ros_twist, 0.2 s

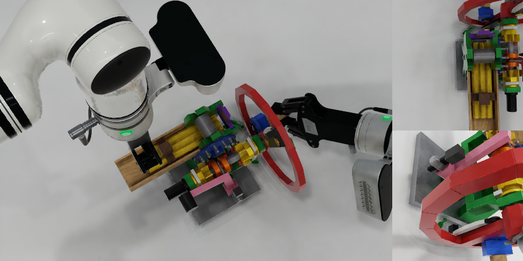R 418 -95 62, 43 74 -53, 55 25 79, 18. L 351 117 215, 0 0 -100, -91 -41 0, 26. Camera 165 64 935, 27 -3 -96, -11 -99 0

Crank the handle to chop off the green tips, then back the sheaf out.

right_twist: {linear: {x: -0.069, y: -0.032, z: -0.031}, angular: {x: 0.00, y: 0.00, z: 0.00}}
right_gripper: {position: 0.000}
left_twist: {linear: {x: 0.000, y: 0.000, z: 0.000}, angular: {x: 0.00, y: 0.00, z: 0.00}}
left_gripper: {position: 0.026}
